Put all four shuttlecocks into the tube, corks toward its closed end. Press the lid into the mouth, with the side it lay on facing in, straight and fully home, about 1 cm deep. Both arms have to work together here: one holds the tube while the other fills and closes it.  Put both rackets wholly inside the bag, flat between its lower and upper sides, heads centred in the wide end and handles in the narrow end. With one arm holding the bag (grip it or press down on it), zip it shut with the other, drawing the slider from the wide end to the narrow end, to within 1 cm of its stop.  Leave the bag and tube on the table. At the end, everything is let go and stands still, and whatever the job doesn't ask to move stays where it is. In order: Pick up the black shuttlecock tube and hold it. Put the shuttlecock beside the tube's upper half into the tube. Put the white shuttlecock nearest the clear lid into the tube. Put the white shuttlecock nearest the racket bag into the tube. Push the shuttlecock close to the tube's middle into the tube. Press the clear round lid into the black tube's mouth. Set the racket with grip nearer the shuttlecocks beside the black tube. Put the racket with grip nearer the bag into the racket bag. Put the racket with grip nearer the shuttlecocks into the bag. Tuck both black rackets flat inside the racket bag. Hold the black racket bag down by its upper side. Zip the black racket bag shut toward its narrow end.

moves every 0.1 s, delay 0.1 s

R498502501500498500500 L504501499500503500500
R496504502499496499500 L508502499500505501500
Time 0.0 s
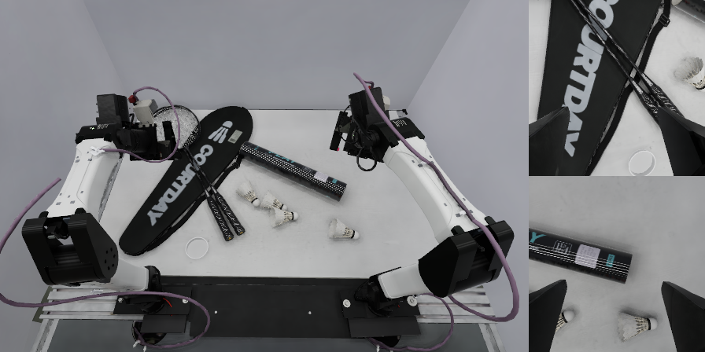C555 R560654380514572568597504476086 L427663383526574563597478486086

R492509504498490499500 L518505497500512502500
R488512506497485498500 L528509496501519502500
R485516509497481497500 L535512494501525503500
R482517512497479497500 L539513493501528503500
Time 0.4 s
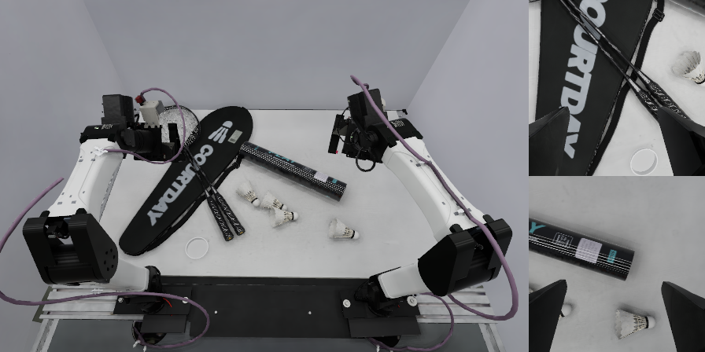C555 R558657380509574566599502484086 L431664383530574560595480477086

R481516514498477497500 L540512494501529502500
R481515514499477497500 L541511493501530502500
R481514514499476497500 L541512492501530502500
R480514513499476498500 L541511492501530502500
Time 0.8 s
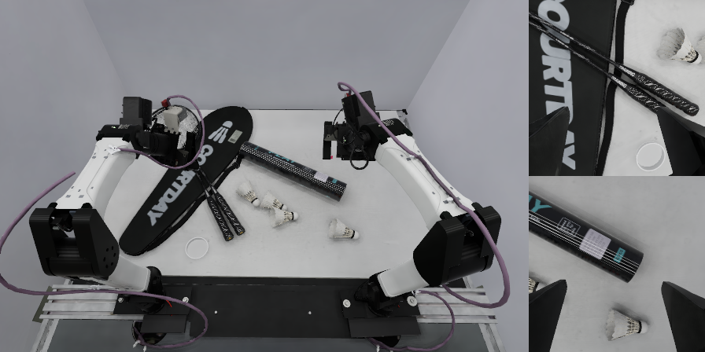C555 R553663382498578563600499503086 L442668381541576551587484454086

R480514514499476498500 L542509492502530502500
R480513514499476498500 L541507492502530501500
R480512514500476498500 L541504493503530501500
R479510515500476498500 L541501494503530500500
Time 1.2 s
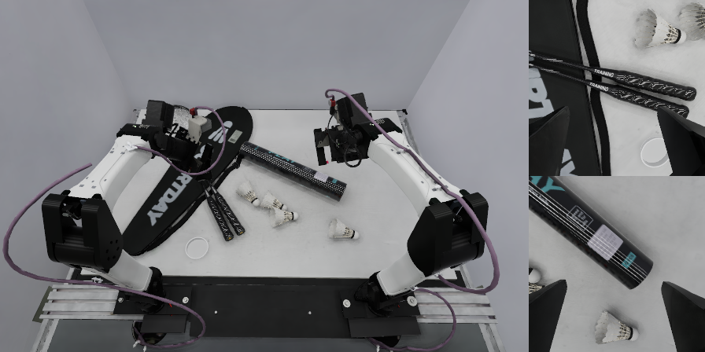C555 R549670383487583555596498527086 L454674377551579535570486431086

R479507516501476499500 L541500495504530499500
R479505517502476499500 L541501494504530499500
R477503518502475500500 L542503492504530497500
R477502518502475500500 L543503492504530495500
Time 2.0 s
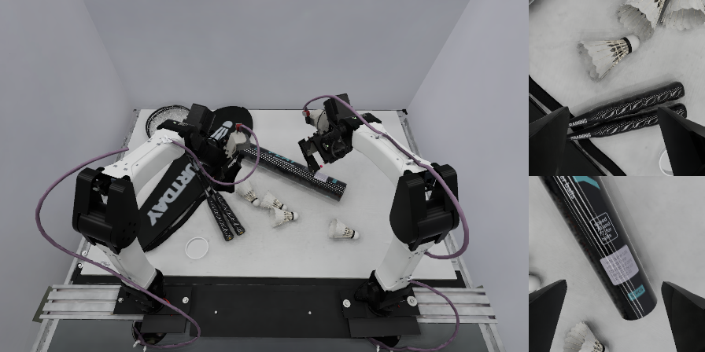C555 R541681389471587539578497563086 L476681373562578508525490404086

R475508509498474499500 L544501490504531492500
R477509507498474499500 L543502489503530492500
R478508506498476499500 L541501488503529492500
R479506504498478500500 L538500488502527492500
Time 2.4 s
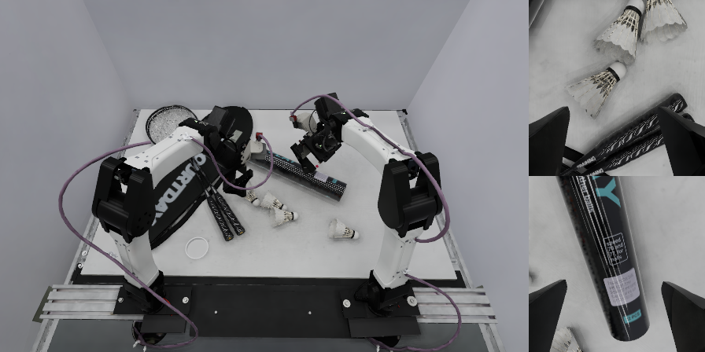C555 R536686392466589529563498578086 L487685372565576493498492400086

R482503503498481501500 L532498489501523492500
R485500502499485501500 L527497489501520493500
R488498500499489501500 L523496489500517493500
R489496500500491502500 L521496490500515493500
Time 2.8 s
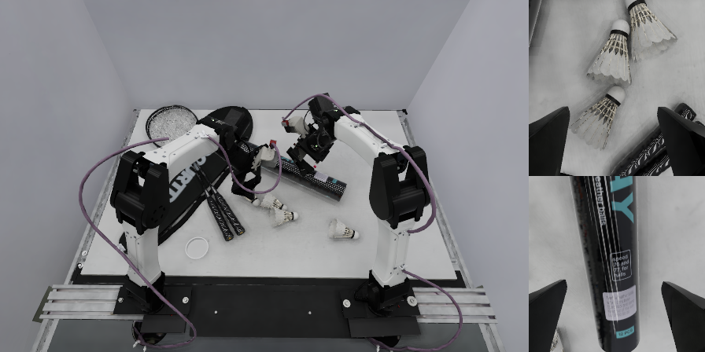C555 R534689393464591522552500585086 L494687370564575483480495402086

R489496500500493502500 L519496490499513494500
R489496501500493502500 L517496490498511494500
R489495502500494502500 L515494491498509495500
R489495502500495502500 L515494491498509494500
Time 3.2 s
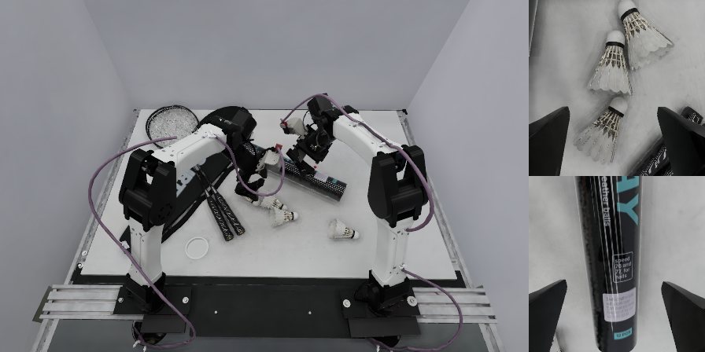C555 R533689393463591521549500587086 L497688370564574478472497404086

R490495500500496502500 L515494491498509495500
R490495500501496502500 L515495491498509495500
R491494500501497503500 L513495492497507495500
R491494500501497503500 L510494492497505495500
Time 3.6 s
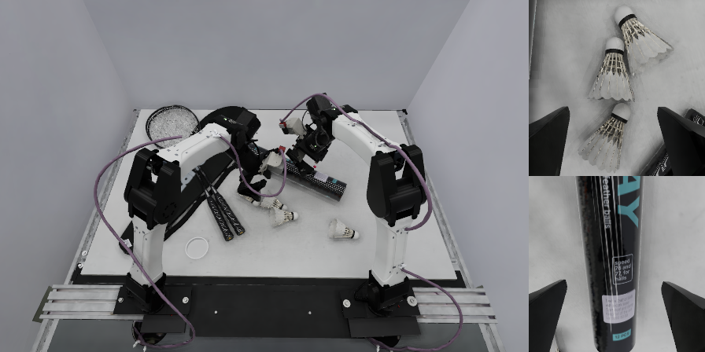C555 R532689393463591520548500588086 L500688369563574475465498406086

R492494501501497502500 L508493493497504495500
R494495501 L508492493497503495500
R496497501 L508492493497503495500
L508492493497503495500
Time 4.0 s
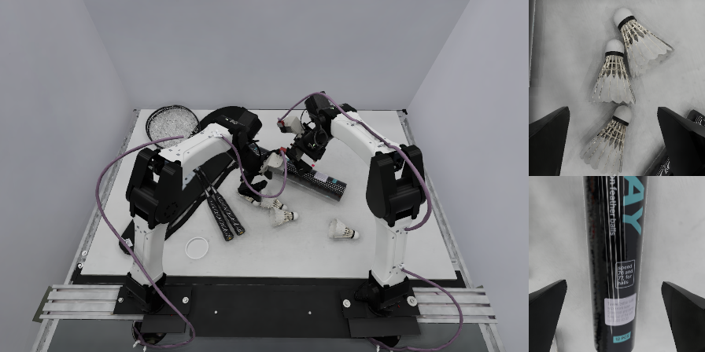C555 R530687394461590520545500589086 L500688369563573474464498407086

R501502499 L507493494497503496500
R502502500 L505495495498502497500
R502502500 L503498497
R501502500 L500501498
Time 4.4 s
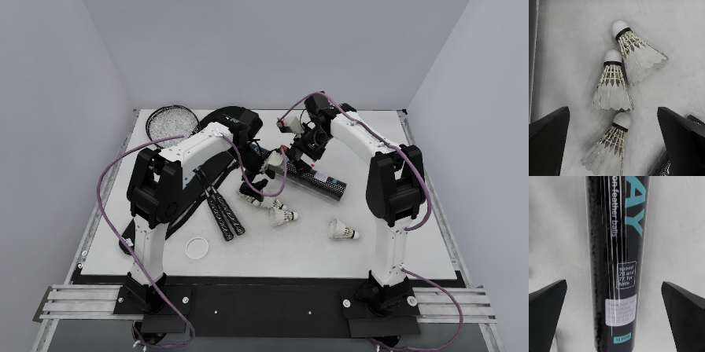C555 R530688393461590520545500589086 L502686368565570472462498407086

hold
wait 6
R501503500 L500505500502500502500
R501506501 L500508500504500503500
R502515501 L500518499509500506500
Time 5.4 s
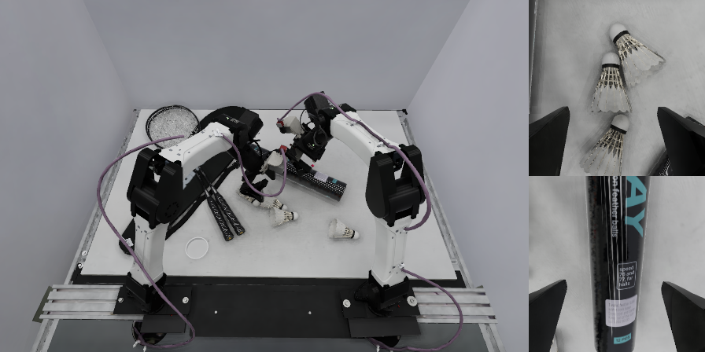C555 R530688393461590519545500589086 L502687367565570471462497408086

R502524501 L501526499514500508500
R502533501 L501529503516500508500
R502538502 L503524510518499505500
R501538504 L503516518517497502500
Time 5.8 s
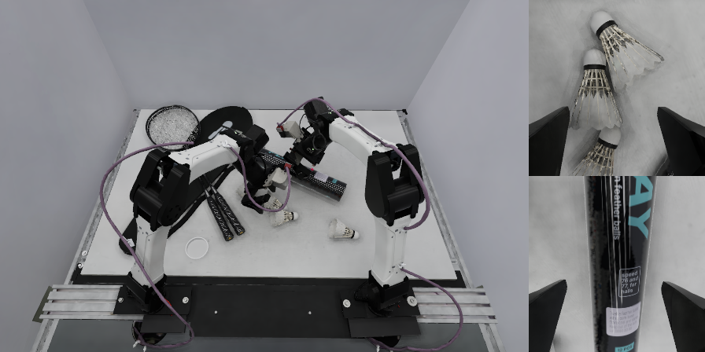C555 R530694392461590518545501589086 L502699363558576471458497409086

R500536505 L502513520514497500500
R499530506503500501500 L503508519511497499500
R499526506503500501500 L503507516509497499500
R499519506503500501500 L501507512506497500500
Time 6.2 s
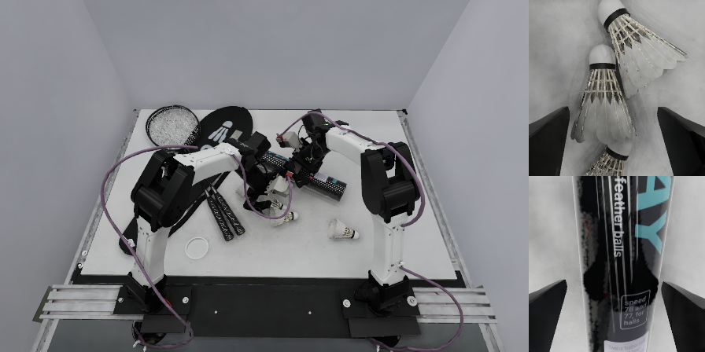C555 R531705392462591517545502589086 L503705366559578478458506409086

R500514505 L499508509505497501500
R500509503 L499506507504497502500
R501506502 L498506506503497502500
R501506500501500501460 L497504505502498502460
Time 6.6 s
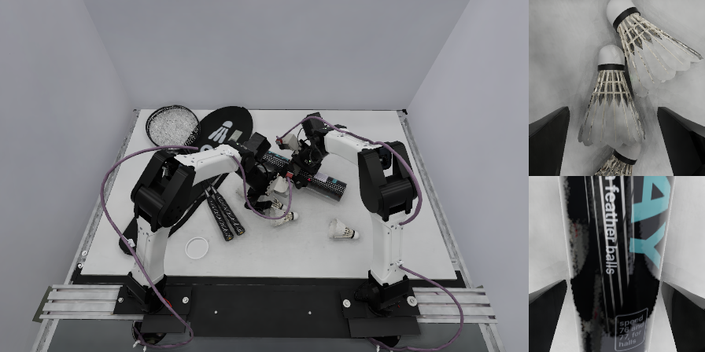C555 R530707394461590519545501589086 L504706367559578480459508409086

R502505500501500501460 L497504504502498502460
R502506499500500500466 L497504504502498502467
R501505498500500500474 L497504504502498502493
R501505498500499500474 L497504503502498502494
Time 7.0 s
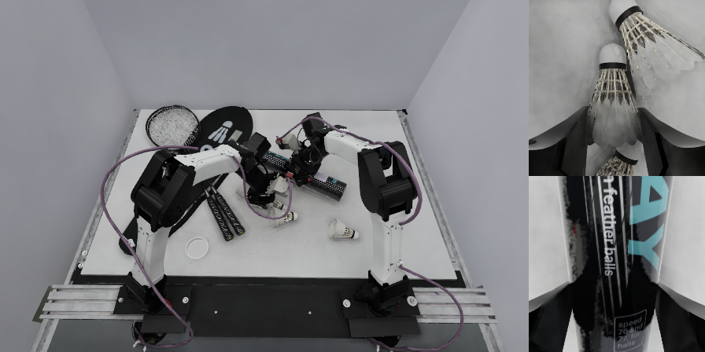C555 R530707394461590519545501589068 L504706367560578481459509409047

R501505498500500500474 L497503503501498502495
R501505498 L497503503501499502495
R502502498 L496494501501499502505
R503498498 L496485500
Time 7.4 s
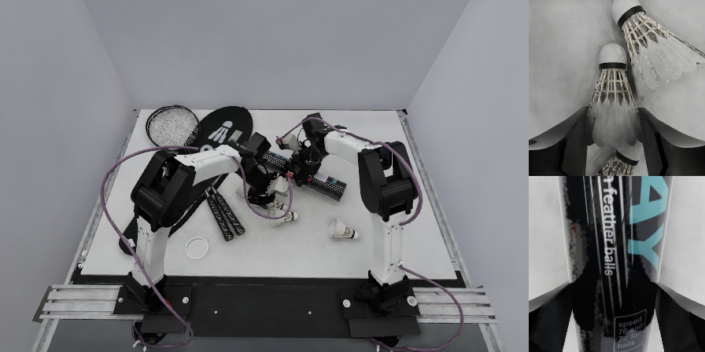C555 R530707394461590519545500589068 L504706368560578481460509409047

R509496496500498500490 L495471498
R514493494 L494456497
R519491493499497500490 L496445497
R533491489499495499490 L495438508503500496500
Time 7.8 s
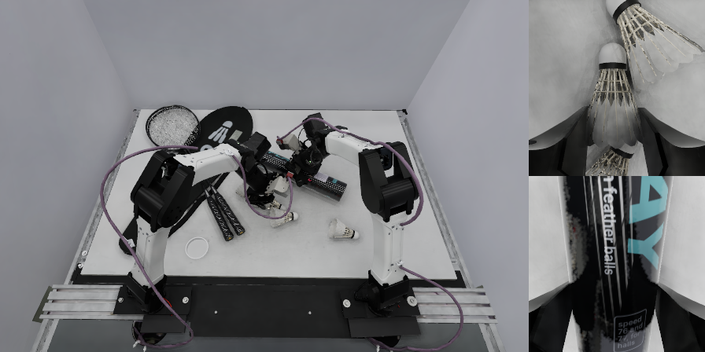C555 R530707394459589519544501590068 L502704367556581481461506408047

R545491487499494498490 L492438517504499494500
R544491486499495498490 L491451516503500494500
R543491485499495497490 L485464525502499493500
R538491485499494498490 L483474530502500492500
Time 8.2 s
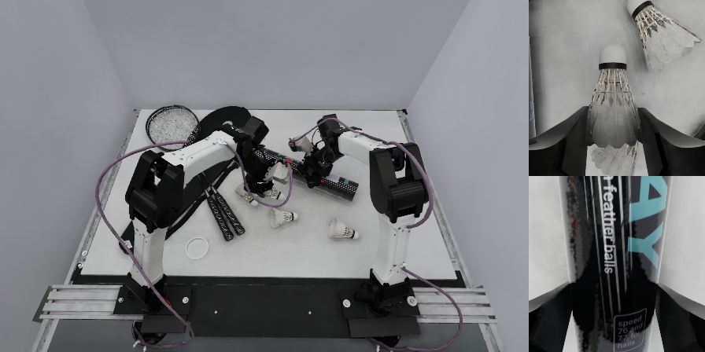C555 R542707392458589518540501592068 L500692373558581486463510408047

R538490483499493498490 L484478536502501491500
R531490485499494498490 L490485527500502491500
R532490484498494498490 L491490526499503491500
R532490484498494498490 L492490526499503490500
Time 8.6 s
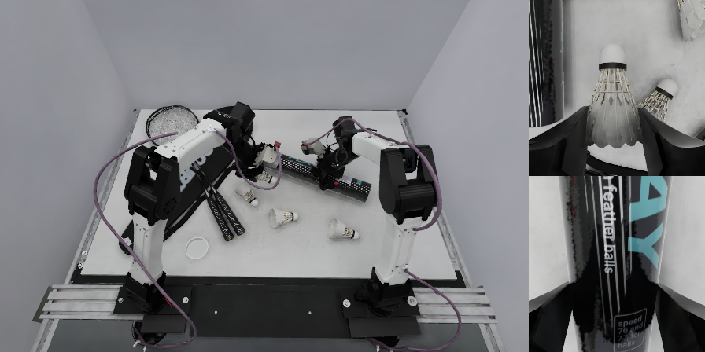C555 R551707390457589516535500593068 L494690384560579490466514407047

R536490482498494499490 L491486534501503489500
R531490483499495499490 L492485527501502489500
R533490482499495499490 L492489527500502490500
R535491482498494498490 L495491527500502489500
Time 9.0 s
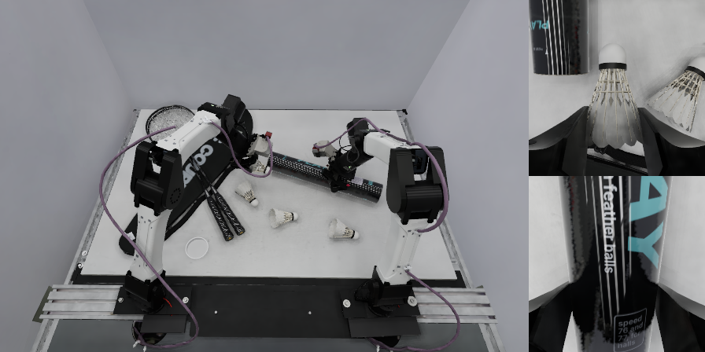C555 R559707388457589515532500595068 L490690395563577493468517407047

R533491483498494499490 L499491527500503489500
R531495484498495499490 L505505520500502490500
R525498484498495499490 L512512511499503491500
R517498486498496499490 L516509504499503492500
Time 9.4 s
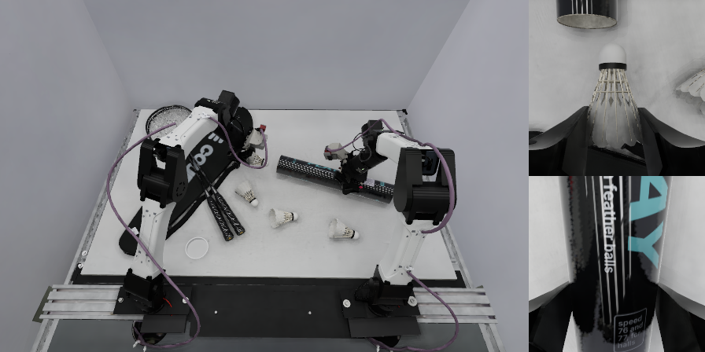C555 R567707386456589513528499596068 L488693404566575494469520407047

R512499486497497498490 L519510503499503492500
R510500486497498498490 L520509502499503493500
R509501487497498497490 L521508500499503493500
R509502487497499497490 L521507498499503493500
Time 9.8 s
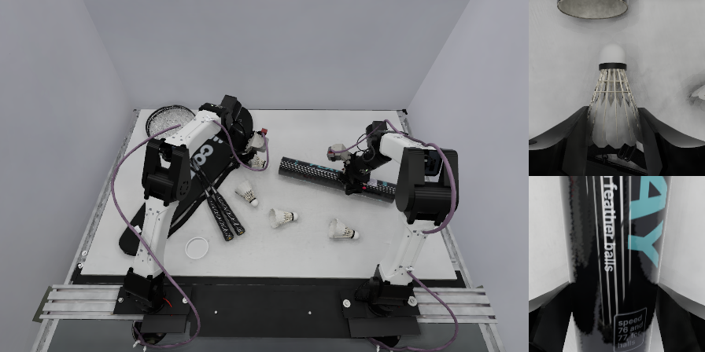C555 R569707386454588514526498597068 L490700406566575494469520407047

R509503487496499497490 L519505498499502493500
R509503487496499497490 L516502498499501493500
R509503487496499497490 L514501498498501493500
R509503487496499497490 L514501498498502494500
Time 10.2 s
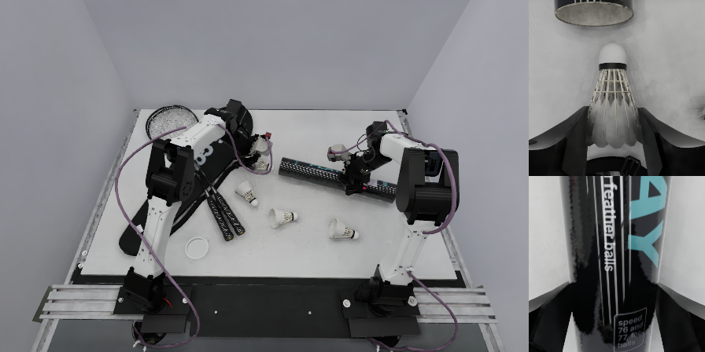C555 R569707386454588514525498597068 L493703406567574494469521407047

R509503486495499497490 L514502497498502494500
R509503486495499497490 L515502497497502494500
R508503488496499497490 L514498497498502494500
R507502488496500497490 L512498496497502494500
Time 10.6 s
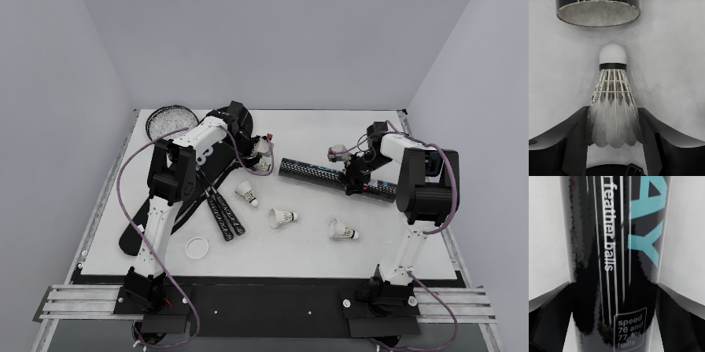C555 R569707386454588514524498597068 L494705407567574495469522407047

R506502489496500497490 L511498496497502494500
R506502490496501498490 L510498495497502494500
R505502490495501498490 L510498495497502495500
R504502491495502498490 L510498495497502495500
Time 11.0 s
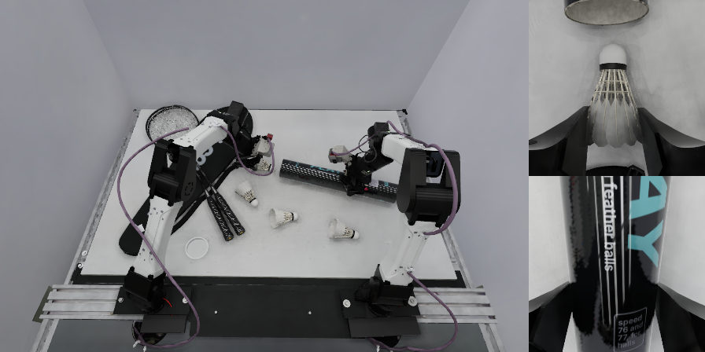C555 R570707385454588513523497597068 L494705407568573495469522407047

R503502492496502498490 L509498495497502495500
R502502493496502498490 L507498495498502496500
R502502493496502498490 L505498496498501498500
R502502493496502498490 L503499497
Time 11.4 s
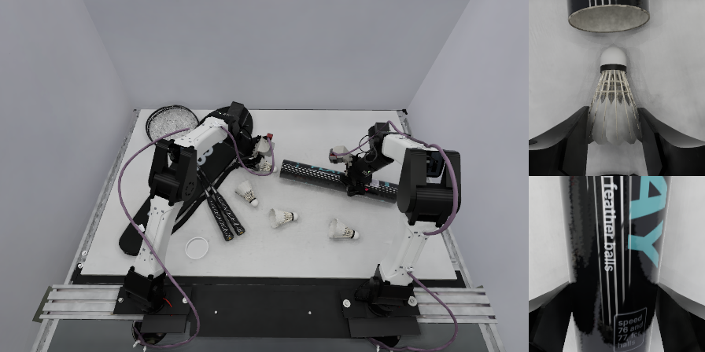C555 R570707385454588513523498597068 L496705406571571493469522407047

R502502493496502499490
R501502495497502499490
R501502496 L498499500
R500502496 L498499500
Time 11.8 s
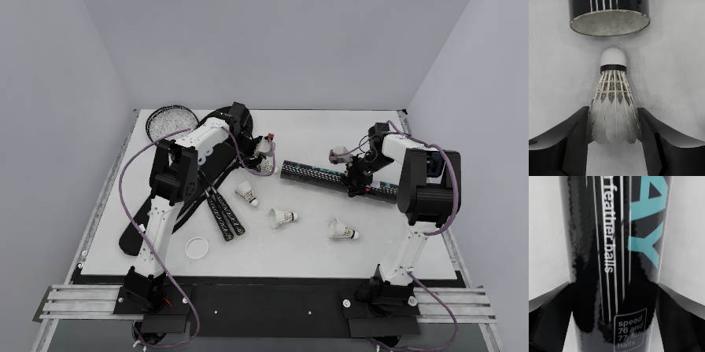C555 R571707384456589512523499597068 L497705406571570492469521407047

R500502496 L498499501
R500502496 L498499501
R500502497 L498499501
R500502497 L498499501
R500502497 L498499501
R500502497 L498499501
R500502497 L498499501
R500502497 L498499501
R500502497 L502499500
R500502497 L506498498
R500502497 L516497495501499500500
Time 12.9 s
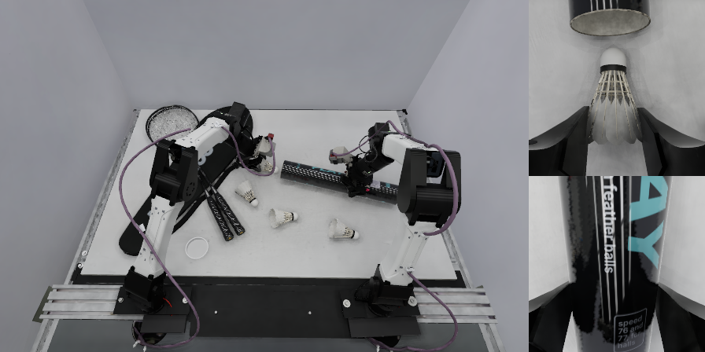C555 R571707384456589512523499597068 L497705406571570492469521407046

R500502497 L526496491501498500500
R500502497 L533496489
R500502497 L535495488502498501500
R499502497 L528495491501497501500
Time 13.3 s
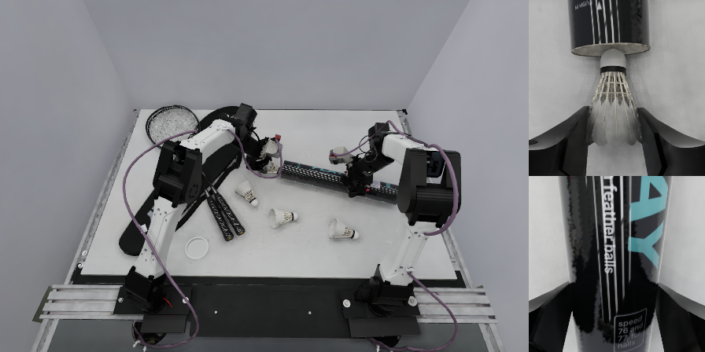C555 R571707383456589511524499597068 L503705403571570492470520407045

R498502499 L526494492
R498502499 L520493495
R498502499 L512492501503499499500
R498502499 L505492506504498499500
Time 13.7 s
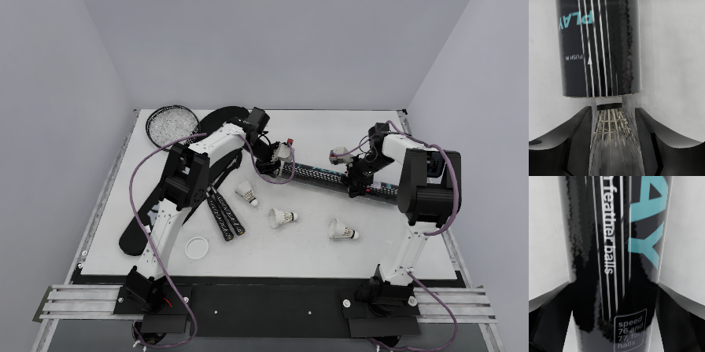C555 R571707383457589511524499597068 L512706398570571490469517406042

R498502499 L502492508505499498500
R498502499 L500500500500500500500
R498502499
R498502499
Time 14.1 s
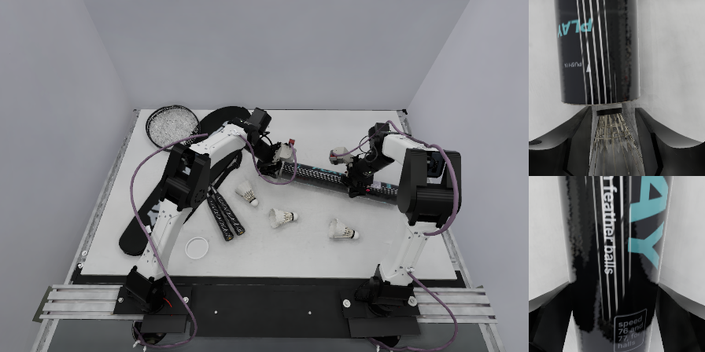C555 R571707383457589511524499597068 L512706398569571490470516406042

R498502499 L500499502
R498502499 L501499503
R498502499 L501498503
R498502499 L501498503501500499523
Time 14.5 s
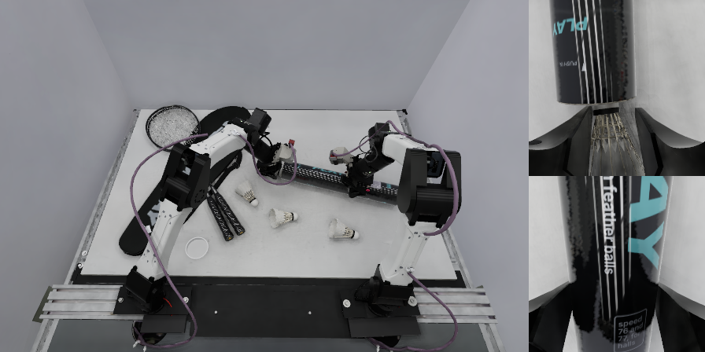C555 R571707383457589511524499597068 L511706397569571489470515406042

R498502499 L501497503501500499523
R498502499 L501496503502500499534
R498502499 L502496502501500499519
R498502499 L499496503501500499513
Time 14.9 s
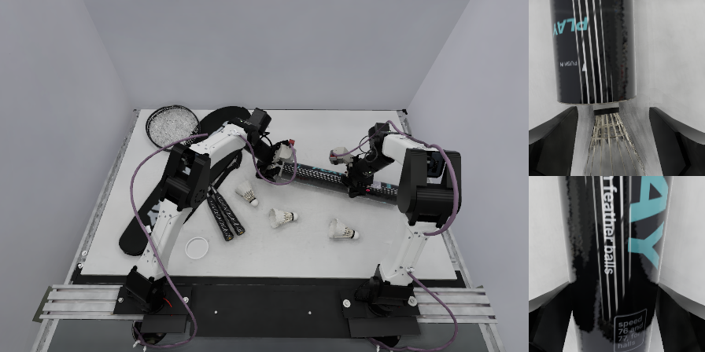C555 R571707383457589511524499597068 L511706397569571489470515406076

R498502499 L497496504
R498502499 L492496507501498499500
R498502499 L487495510501497499500
R498502499 L482495512500496498500
R498502499 L480495512500496498500
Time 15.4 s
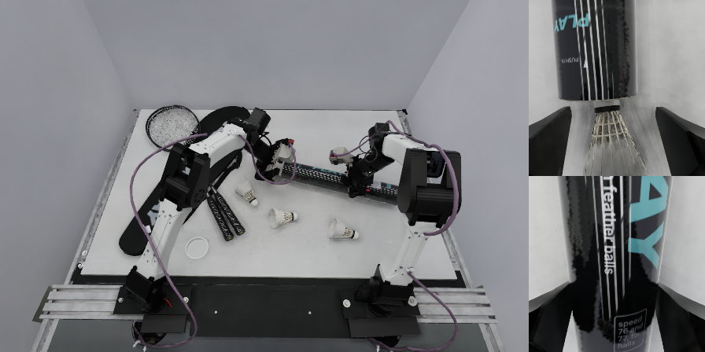C555 R571707383457589511524499597068 L510706398569571490471515406083

R498502499 L482495510500497498500
R498502499 L486495506
R498502499 L489495503500499498500
R498502499 L490495502
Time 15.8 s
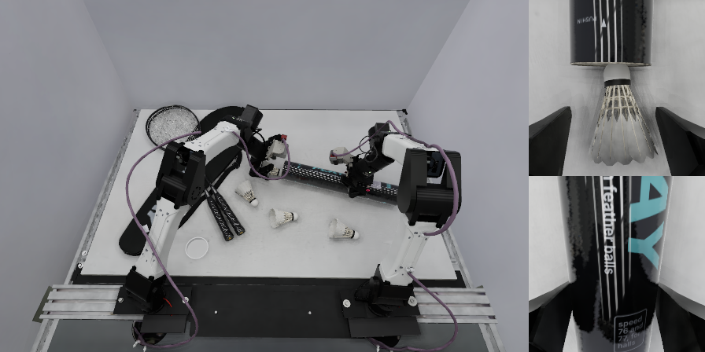C555 R571707383457590511524499597068 L505706402570571493475515404083

R498502499 L489496502499499498500
R498502499 L489495502
R498502499 L489495501
R498502499 L491495499
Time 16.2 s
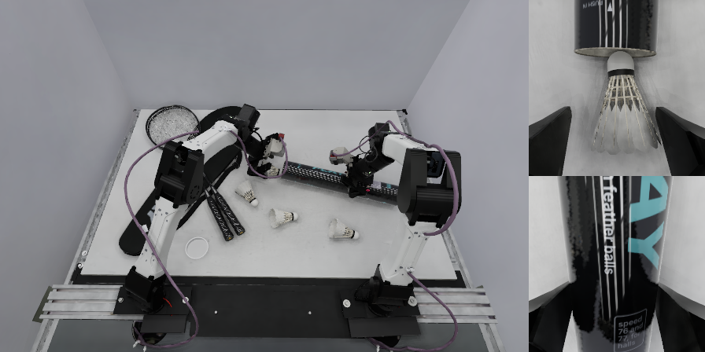C555 R571707383457590511524499597068 L503706404570571494477515404083

R497502499 L494495498
R498502499 L496495497
R498502499 L497495497
R498501499 L497494497
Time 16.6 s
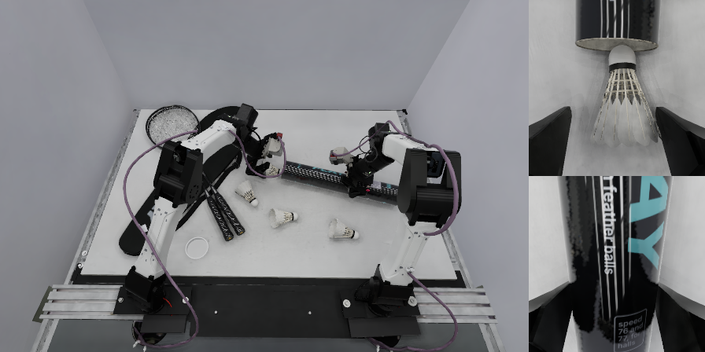C555 R571708383457590511524499597068 L502706404570572494477515404083

R498502499 L497494497
R498502499 L497495497
R498502499 L498495498
R497502499 L499494499
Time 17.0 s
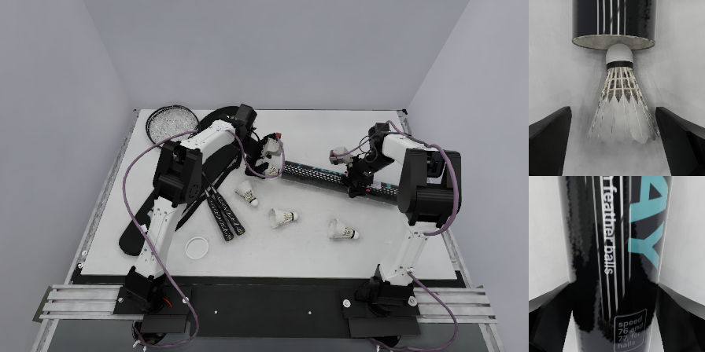C555 R571708383457590511524499597068 L501707403570571492476513404083

R497502499 L501492500
R498502499 L501492500
R498502499 L501493501
R498501499 L501493501
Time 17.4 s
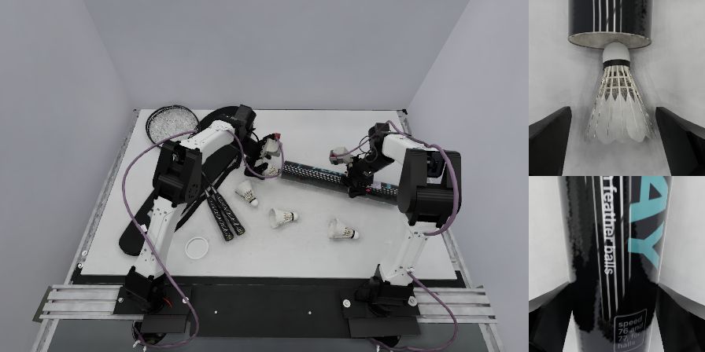C555 R571708383457590511524499597068 L501706403571570492476514404083

R498502499 L501496501
R497501499
R497502499
R498502499
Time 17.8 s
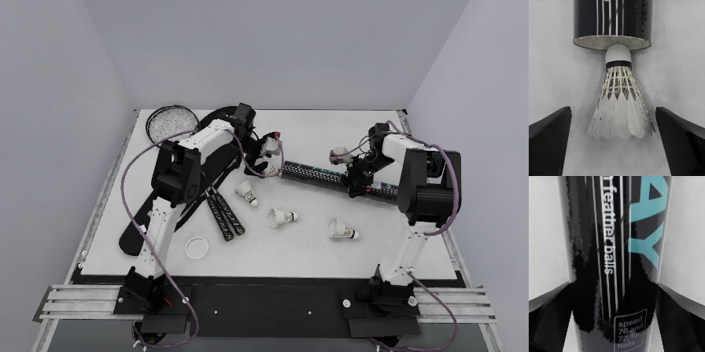C555 R571708383457590511524499597068 L501705403571570493476515404083

R498501499
R497501499
R498501499 L500501500
R498502499 L500502499500499500495
R497501499 L500502498500499500495
R498502499 L500502497500499500492
R498502499 L501498499501499499495
R497501499 L501496500502499499495
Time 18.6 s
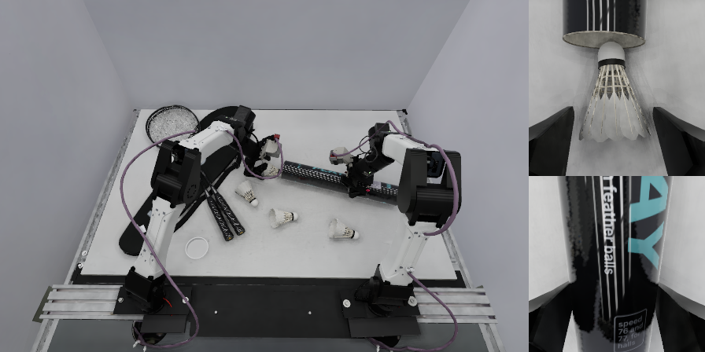C555 R571708383457590511524499597068 L501706402571570492476513404076

R497501500 L502496501
R498501499 L502496502
R498501499 L502497502
R497501499 L502498501500500500468
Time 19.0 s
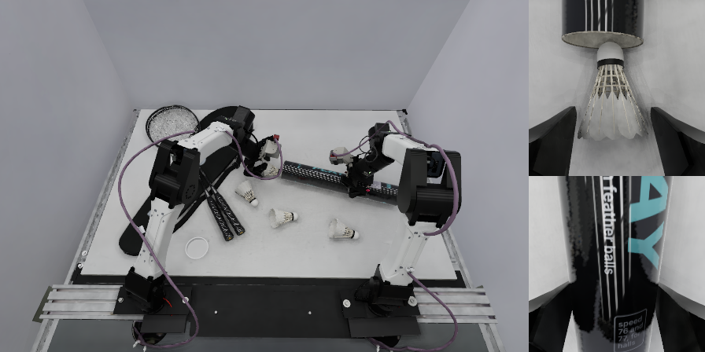C555 R571708383457590511524499597068 L501706402571570493476515404073

R498502499 L501498501500499500468
R497501500 L502498501500500500477
R497501499 L502498501500500500491
R497501499 L501498501501500500491
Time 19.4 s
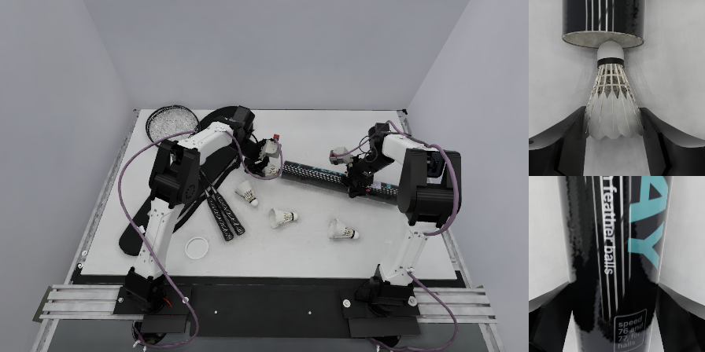C555 R571708383457590511524499597068 L501706402571570493476514404050

R498501500 L501498501501500500491
R498501500 L501496501
R497501499 L501494501
R497501500 L502491502
R498501500 L503488502
R497501500 L508487502501503500490
R497501500 L511490501500505500490
R497501500 L515496499499507501490
